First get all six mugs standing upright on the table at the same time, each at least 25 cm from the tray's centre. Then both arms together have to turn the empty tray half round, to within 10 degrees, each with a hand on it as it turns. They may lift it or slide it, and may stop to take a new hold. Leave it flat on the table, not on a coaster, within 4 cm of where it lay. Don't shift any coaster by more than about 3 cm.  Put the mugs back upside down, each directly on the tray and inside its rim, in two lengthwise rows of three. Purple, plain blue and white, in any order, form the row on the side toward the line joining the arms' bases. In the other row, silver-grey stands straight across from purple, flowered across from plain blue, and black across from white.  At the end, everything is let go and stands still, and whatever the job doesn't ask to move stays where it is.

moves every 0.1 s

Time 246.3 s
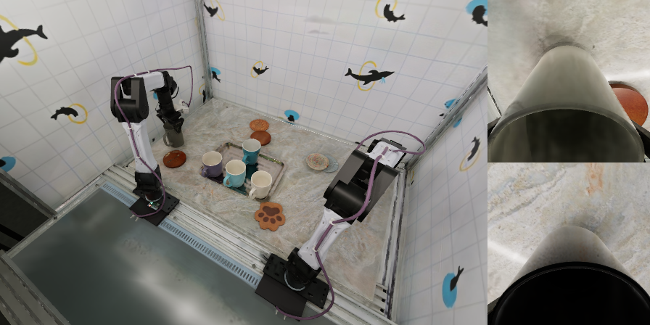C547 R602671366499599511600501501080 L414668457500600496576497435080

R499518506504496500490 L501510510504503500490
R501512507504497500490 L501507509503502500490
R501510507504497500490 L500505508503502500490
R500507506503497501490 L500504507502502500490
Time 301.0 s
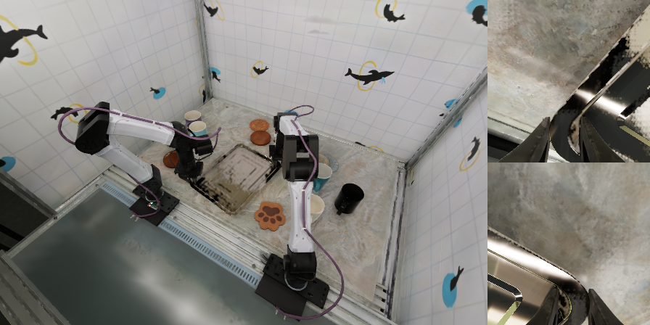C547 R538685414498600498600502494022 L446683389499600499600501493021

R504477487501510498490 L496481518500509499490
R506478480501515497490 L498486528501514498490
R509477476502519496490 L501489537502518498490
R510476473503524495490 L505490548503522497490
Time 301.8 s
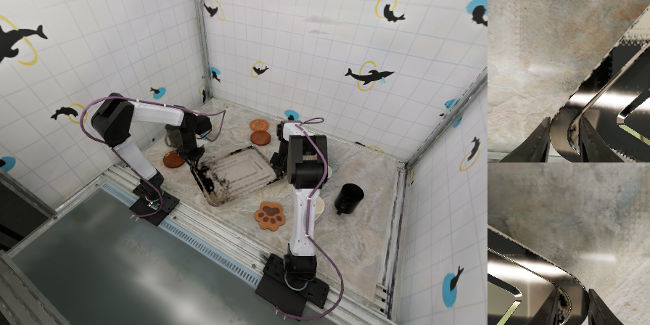C547 R538684397496600494590501456022 L444681411498600492589499455021

R495480474505529495490 L520493564507527496490
R490481474505529495490 L523493564507528496490
R486482475505530495490 L524492562507528496490
R482483476505530495490 L527492560507528496490
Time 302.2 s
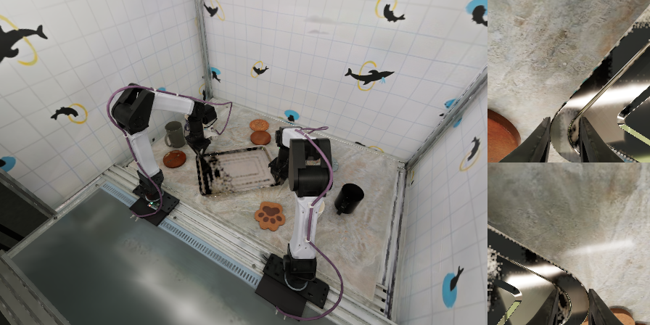C547 R536683388496600495574499432022 L450681428498600493573497432020

R479484476504530495490 L529492558507527496490
R475486476503529496490 L532491554506527496490
R472487476503529497490 L533491551505527497490
R470488477502529497490 L536491546505527497490
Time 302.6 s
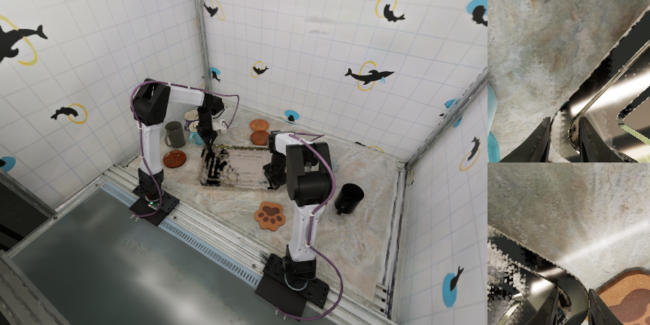C547 R529682381498600497551498414022 L458682444499600495550496414020

R468489478502529498490 L537491543505526498490
R468489481502527498490 L536491537504524498490
R469489482502525499490 L535491532504523499490
R474489484501521499490 L531491523503518499490
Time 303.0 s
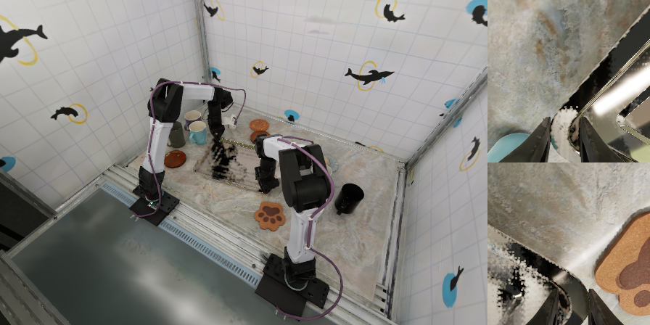C547 R521682378500600498530498405022 L466682456499600497529497404020

R478489486501518500490 L528491516503515499490
R485491488501513500490 L521494510503510499490
R489494489501510500490 L517496505503507499490
R494500491501507500490 L513502502502504500490
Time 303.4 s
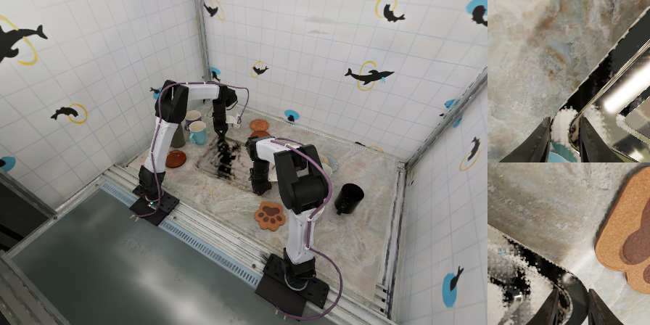C547 R515682376500600499516499401022 L471682461499600497515497401020

R498505492501505500490 L512507501502502500490
R500510494501503500490 L511513501
R500513495 L509516501
R499513496 L506517501503500499490
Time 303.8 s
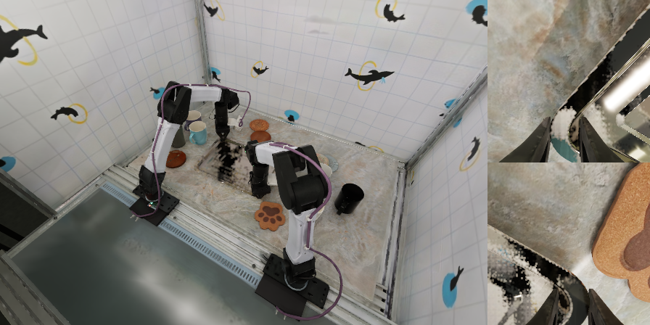C547 R514686375500600499514499401022 L473686460499600497513497401020

R499514497 L505519502503499499490
R499511498 L505515502503499499490
R499507498 L506511503503499499490
R499503498 L506507503503499499490
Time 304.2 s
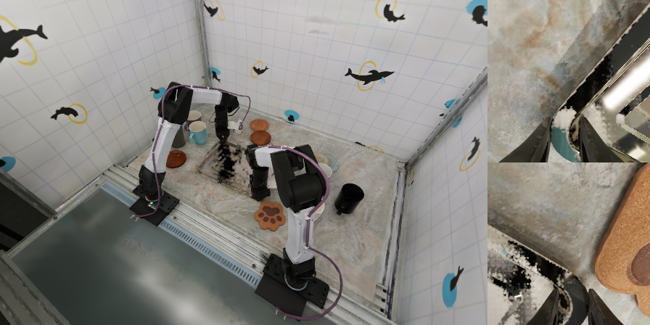C547 R514690374500600499514499401022 L473690460499600497513497401020

R499500498 L505505503
R499499497 L505504502
R499499497 L505504502
R499499497 L505503502
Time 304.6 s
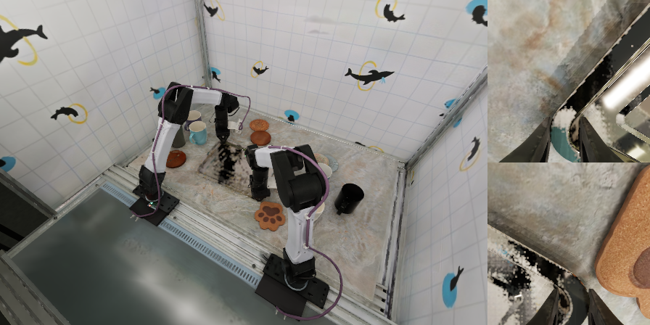C547 R515691375501600500514500401022 L473690460500600497513497401020

R499498497 L505503502
R499498498 L504503502
R499497498 L504502502
R499497499 L504501502
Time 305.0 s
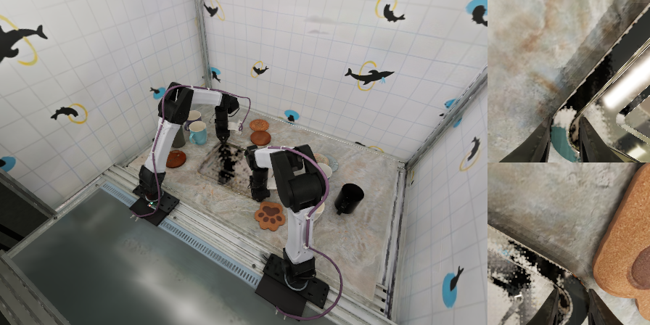C547 R515691374501600499514499401022 L473691460500600497512497401020

R499497499 L504500502
R499497499 L503500502
R499497499 L502500501
R498497499
R498497500
R499497500
R499497500
R499497500
